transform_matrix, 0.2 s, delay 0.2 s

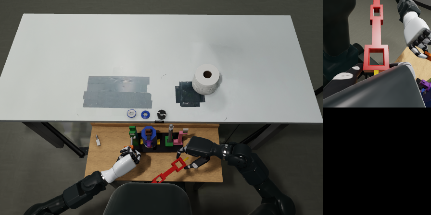R 299 -101 219, -50 70 -50, 77 63 11, 39, tips -16 83 195, -9 137 187, -19 101 133, -40 110 125, -61 122 120. L 367 111 113, 73 -10 -68, 6 -98 20, 17, tips 60 102 162, 52 153 157, 50 112 118, 72 114 107, 94 120 97. Camera 77 -37 1145, 44 2 -90, 5 -100 0
right matrix: -0.396 0.767 -0.505 0.299 0.329 0.632 0.702 -0.101 0.857 0.112 -0.503 0.219; gripper: 0.039; thumb: -0.016 0.083 0.195; index: -0.009 0.137 0.187; middle: -0.019 0.101 0.133; ring: -0.040 0.110 0.125; little: -0.061 0.122 0.120
left matrix: 0.684 0.057 0.727 0.367 0.183 -0.978 -0.096 0.111 0.706 0.199 -0.680 0.113; gripper: 0.017; thumb: 0.060 0.102 0.162; index: 0.052 0.153 0.157; middle: 0.050 0.112 0.118; ring: 0.072 0.114 0.107; little: 0.094 0.120 0.097

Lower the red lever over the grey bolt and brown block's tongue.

right matrix: -0.340 0.829 -0.445 0.367 0.470 0.559 0.683 -0.119 0.815 0.023 -0.579 0.242; gripper: 0.020
left gripper: 0.000
